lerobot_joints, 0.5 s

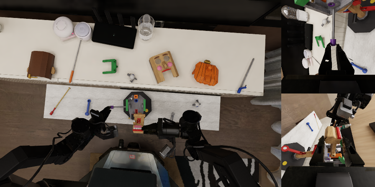R joints 25 99 -34 -50 60 -104, 276 -57 179, -7 99 -15, 45 16 88, 36. L joints -40 96 -28 -54 14 76, 344 103 122, 67 -42 -62, -70 -7 -71, 12. Camera 384 -34 870, 5 1 -100, 8 -100 -1
{"right_j1.pos": 25.1, "right_j2.pos": 99.1, "right_j3.pos": -34.5, "right_j4.pos": -49.5, "right_j5.pos": 59.6, "right_j6.pos": -104.1, "right_grip.pos": 37, "left_j1.pos": -39.9, "left_j2.pos": 95.6, "left_j3.pos": -27.8, "left_j4.pos": -54.2, "left_j5.pos": 14.4, "left_j6.pos": 76.0, "left_grip.pos": 13}

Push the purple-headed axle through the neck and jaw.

{"right_j1.pos": 23.1, "right_j2.pos": 111.7, "right_j3.pos": -37.9, "right_j4.pos": -68.3, "right_j5.pos": 67.3, "right_j6.pos": -115.2, "right_grip.pos": 0, "left_j1.pos": -39.9, "left_j2.pos": 95.6, "left_j3.pos": -27.8, "left_j4.pos": -54.2, "left_j5.pos": 14.4, "left_j6.pos": 76.0, "left_grip.pos": 0}
